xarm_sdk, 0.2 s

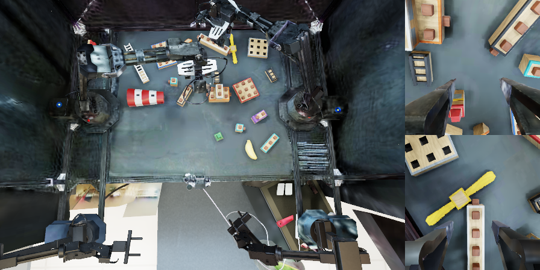R 311 -123 78, -12 -23 -97, -87 50 0, 53. L 119 6 113, 0 2 -100, -13 99 2, 48. Camera -310 -5 1035, 19 -1 -98, -1 -100 1
right.set_servo_cartesian([311.1, -122.7, 77.9, -179.7, -14.9, -119.8])
right.set_gripper_position(695)
left.set_servo_cartesian([119.3, 6.5, 113.2, 178.7, 0.5, -172.3])
left.set_gripper_position(628)

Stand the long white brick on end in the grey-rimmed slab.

right.set_servo_cartesian([321.3, -104.7, 65.1, -179.8, -13.7, -119.3])
right.set_gripper_position(712)
left.set_servo_cartesian([119.3, 6.4, 113.1, 178.7, 0.4, -172.3])
left.set_gripper_position(632)
